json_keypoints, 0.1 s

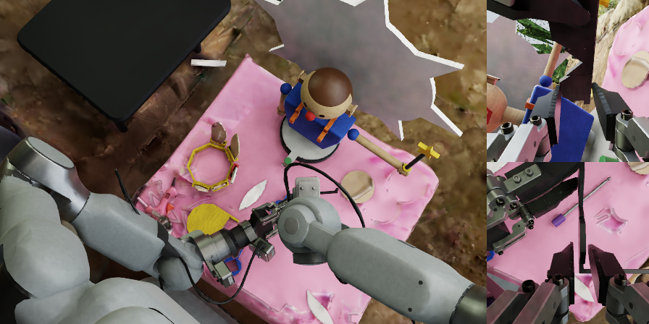R 352 -15 191, 14 -5 -99, 66 -74 13, 17. L 395 32 157, 93 -35 -9, -23 -39 -89, 27. Camera 158 -1 1275, 20 16 -97, 64 -77 0
{"right": {"points": [334.6, -8.5, 309.4, 339.7, -1.1, 188.3, 363.9, -28.0, 193.2]}, "left": {"points": [283.0, 74.1, 168.0, 389.5, 22.9, 136.2, 400.5, 41.5, 178.5]}}

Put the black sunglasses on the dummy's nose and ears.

{"right": {"points": [331.1, -6.9, 331.3, 335.8, 0.7, 210.1, 360.6, -27.0, 215.1]}, "left": {"points": [282.9, 74.0, 167.9, 392.6, 28.2, 148.3, 397.2, 36.1, 166.2]}}
